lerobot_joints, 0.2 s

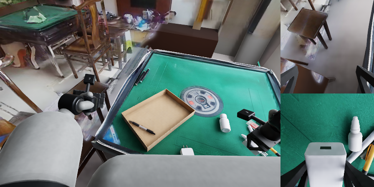R joints -54 83 -82 -108 60 46 -7, 304 -378 74, 1 0 -100, 48 -88 1, 47. L joints 15 41 8 -131 39 55 19, 519 311 104, 74 14 -66, 1 -98 -20, 89. Torso joints 637. Base. Camera 59 57 605, 70 2 -72, 2 -100 -1
{"right_j1.pos": -54.0, "right_j2.pos": 83.0, "right_j3.pos": -82.4, "right_j4.pos": -108.4, "right_j5.pos": 59.8, "right_j6.pos": 46.2, "right_j7.pos": -7.4, "right_grip.pos": 53, "left_j1.pos": 14.7, "left_j2.pos": 40.7, "left_j3.pos": 7.6, "left_j4.pos": -130.7, "left_j5.pos": 38.6, "left_j6.pos": 55.3, "left_j7.pos": 19.2, "left_grip.pos": 99, "t1.pos": 636.7, "forward.pos": 0.0, "left.pos": 0.0, "turn_left.pos": 0.0}

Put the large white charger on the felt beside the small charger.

{"right_j1.pos": -54.1, "right_j2.pos": 83.2, "right_j3.pos": -83.0, "right_j4.pos": -109.3, "right_j5.pos": 58.7, "right_j6.pos": 46.3, "right_j7.pos": -8.1, "right_grip.pos": 3, "left_j1.pos": 14.7, "left_j2.pos": 40.7, "left_j3.pos": 7.6, "left_j4.pos": -130.7, "left_j5.pos": 38.6, "left_j6.pos": 55.3, "left_j7.pos": 19.2, "left_grip.pos": 99, "t1.pos": 636.7, "forward.pos": -0.1, "left.pos": -0.1, "turn_left.pos": 0.0}
